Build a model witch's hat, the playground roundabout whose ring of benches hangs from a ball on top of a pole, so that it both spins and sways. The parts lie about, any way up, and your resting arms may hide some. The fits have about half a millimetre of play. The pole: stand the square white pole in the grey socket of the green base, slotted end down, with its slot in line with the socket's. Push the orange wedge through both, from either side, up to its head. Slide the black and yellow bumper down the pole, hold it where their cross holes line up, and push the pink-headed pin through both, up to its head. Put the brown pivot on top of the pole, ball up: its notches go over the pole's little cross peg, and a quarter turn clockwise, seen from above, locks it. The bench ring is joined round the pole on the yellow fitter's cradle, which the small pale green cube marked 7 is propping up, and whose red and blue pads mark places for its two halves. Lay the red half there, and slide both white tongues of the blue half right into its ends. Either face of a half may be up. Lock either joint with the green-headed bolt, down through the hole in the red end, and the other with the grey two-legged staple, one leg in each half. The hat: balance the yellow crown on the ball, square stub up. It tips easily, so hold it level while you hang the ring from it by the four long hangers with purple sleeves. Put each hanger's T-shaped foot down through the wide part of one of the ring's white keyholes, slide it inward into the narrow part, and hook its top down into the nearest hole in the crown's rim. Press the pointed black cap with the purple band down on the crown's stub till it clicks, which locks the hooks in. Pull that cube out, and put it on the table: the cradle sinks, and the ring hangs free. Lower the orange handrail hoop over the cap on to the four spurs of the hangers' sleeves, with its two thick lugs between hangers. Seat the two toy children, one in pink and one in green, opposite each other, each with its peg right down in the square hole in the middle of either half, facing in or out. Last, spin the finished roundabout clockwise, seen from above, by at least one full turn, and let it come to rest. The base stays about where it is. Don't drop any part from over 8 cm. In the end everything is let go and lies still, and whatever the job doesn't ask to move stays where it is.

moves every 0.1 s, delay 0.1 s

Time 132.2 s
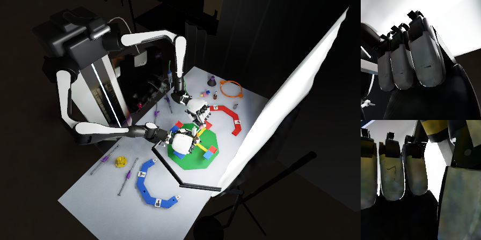C556 R517722377570514570429500571030 L529721391500552414552427456015

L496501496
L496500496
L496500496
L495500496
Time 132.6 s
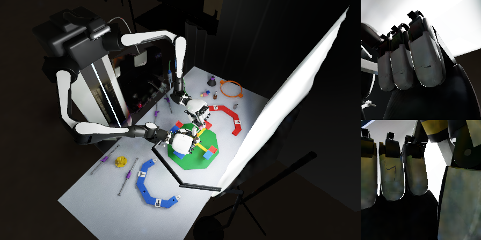C556 R517722377570514570429500571030 L528721391501552414552427456015

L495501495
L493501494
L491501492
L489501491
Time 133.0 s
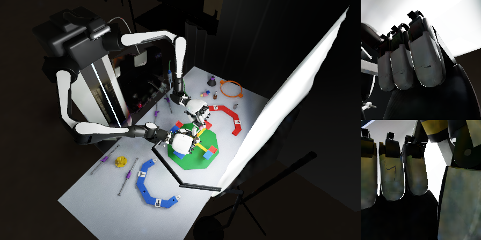C556 R517722377570514570429500571030 L528721390503552415552427457015

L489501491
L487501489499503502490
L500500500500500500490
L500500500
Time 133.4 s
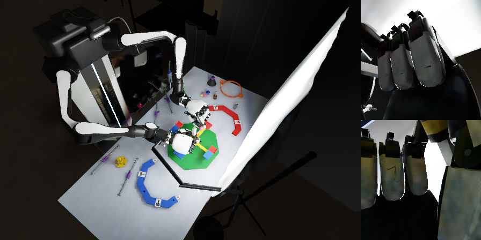C556 R517722377570514570429500571030 L529721390505553415553427457015

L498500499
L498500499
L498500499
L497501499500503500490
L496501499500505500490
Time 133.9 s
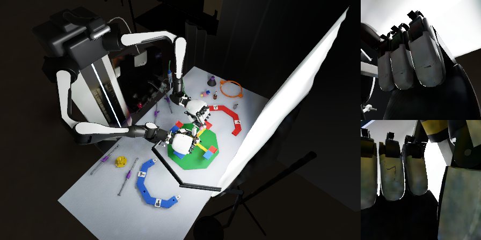C556 R517722377570514570429500571030 L529721390504552415553427457015

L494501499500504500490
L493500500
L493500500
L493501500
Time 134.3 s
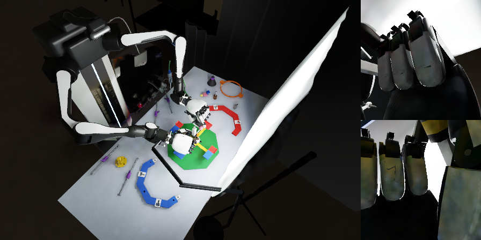C556 R517722377570514570429500571030 L528721390502552415551426456015

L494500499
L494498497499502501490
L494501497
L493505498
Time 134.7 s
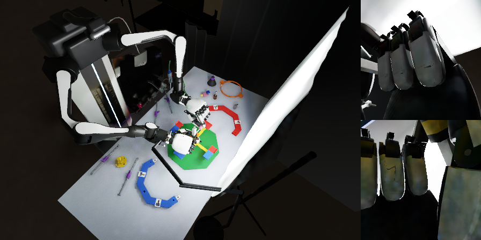C556 R517722377570514570429500571030 L528720391502552415551426456015

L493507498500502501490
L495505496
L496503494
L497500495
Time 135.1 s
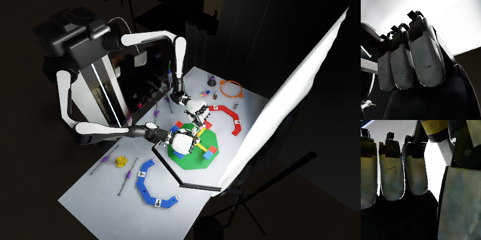C556 R517722377570514570429500571030 L528721391502552414551426457015

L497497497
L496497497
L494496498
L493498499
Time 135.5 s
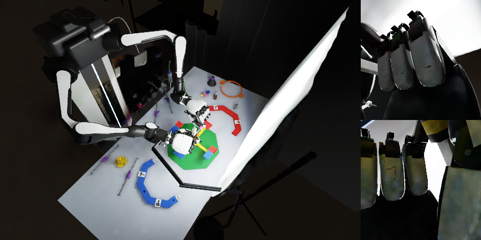C556 R517722377570514570429500571030 L528721391501553415551427455015

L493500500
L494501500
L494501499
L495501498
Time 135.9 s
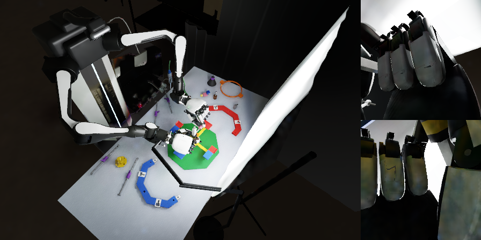C556 R517722377570514570429500571030 L528720391502552415552426456015

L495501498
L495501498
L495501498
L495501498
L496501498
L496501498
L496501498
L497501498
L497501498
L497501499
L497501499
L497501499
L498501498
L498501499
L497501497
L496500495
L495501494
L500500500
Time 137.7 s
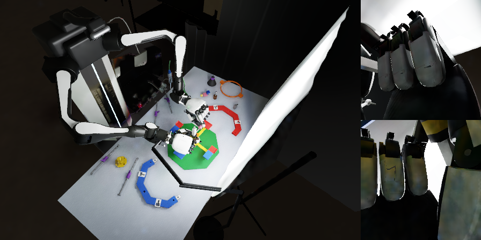C556 R517722377570514570429500571030 L527720391502552415551426456015

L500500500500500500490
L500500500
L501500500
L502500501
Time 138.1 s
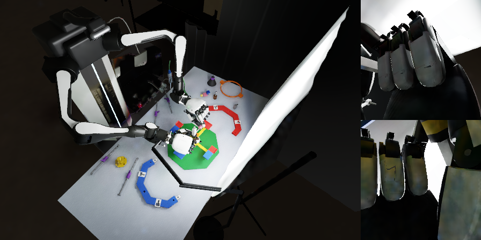C556 R517722377570514570429500571030 L527720391502552415551426456015

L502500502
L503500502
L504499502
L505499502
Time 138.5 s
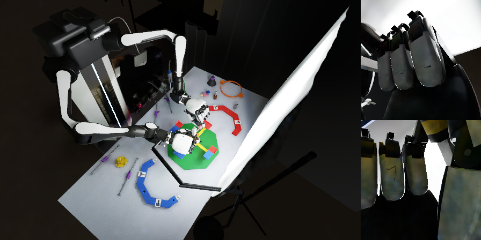C556 R517722377570514570429500571030 L527720391501552415551426456015

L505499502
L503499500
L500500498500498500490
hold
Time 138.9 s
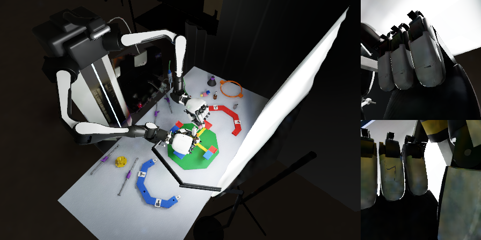C556 R517722377570514570429500571030 L527720391501552415551426455015

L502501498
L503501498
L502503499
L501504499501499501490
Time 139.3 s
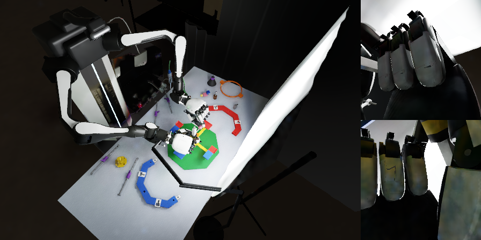C556 R517722377570514570429500571030 L527720391502552415551426456015

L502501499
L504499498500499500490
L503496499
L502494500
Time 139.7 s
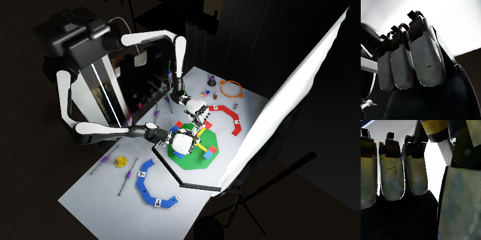C556 R517722377570514570429500571030 L528721391502553415552427456015

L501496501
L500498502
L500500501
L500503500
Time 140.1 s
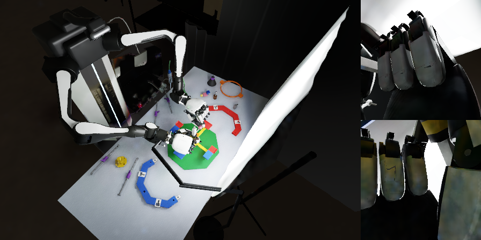C556 R517722377570514570429500571030 L527720391502553415552427455015

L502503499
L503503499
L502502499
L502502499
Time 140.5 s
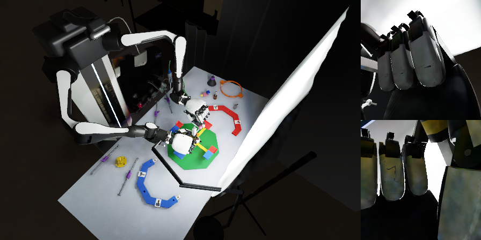C556 R517722377570514570429500571030 L527721391502552415552426456015

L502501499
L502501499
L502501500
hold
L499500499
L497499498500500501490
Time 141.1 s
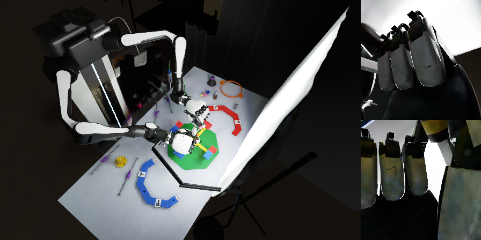C556 R517722377570514570429500571030 L528721391502552415551426456015

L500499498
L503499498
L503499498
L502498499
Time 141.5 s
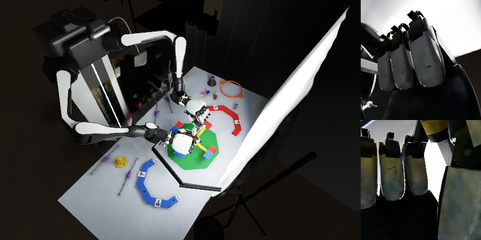C556 R517722377570514570429500571030 L528722391502553415552427456015

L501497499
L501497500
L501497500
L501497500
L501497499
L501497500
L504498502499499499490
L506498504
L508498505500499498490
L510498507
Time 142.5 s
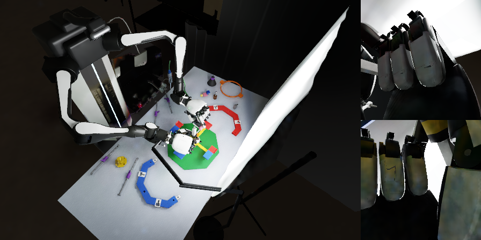C556 R517722377570514570429500571029 L528722390501553415552427456015

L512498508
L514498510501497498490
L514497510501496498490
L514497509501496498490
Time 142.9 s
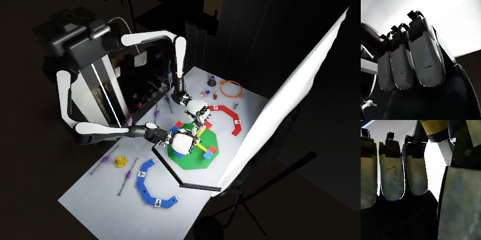C556 R517722377570514570429500571029 L528722390499552415551427455015

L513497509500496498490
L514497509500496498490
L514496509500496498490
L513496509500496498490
